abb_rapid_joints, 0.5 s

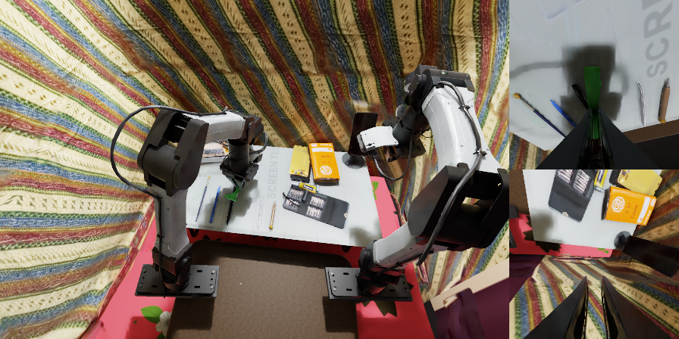R joints -11 80 85 -82 0 -109, 260 -303 223, 20 -5 -98, 97 14 19, 21. L joints -27 108 75 -61 1 0, 285 100 49, -7 2 -100, -45 -89 1, 10. Camera -229 43 746, 64 1 -77, 2 -100 0
T_ROB_R: MoveAbsJ [-11.1,80.1,84.6,-82.5,0.5,-109.0], vmax, fine, tool0;
T_ROB_R: g_MoveTo 20.8;
T_ROB_L: MoveAbsJ [-27.2,107.9,74.7,-60.8,0.7,-0.5], vmax, fine, tool0;
T_ROB_L: g_MoveTo 10.5;

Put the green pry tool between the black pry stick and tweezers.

T_ROB_R: g_MoveTo 20.6;
T_ROB_L: MoveAbsJ [-35.4,97.6,63.1,-55.9,0.3,-22.2], vmax, fine, tool0;
T_ROB_L: g_MoveTo 4.0;
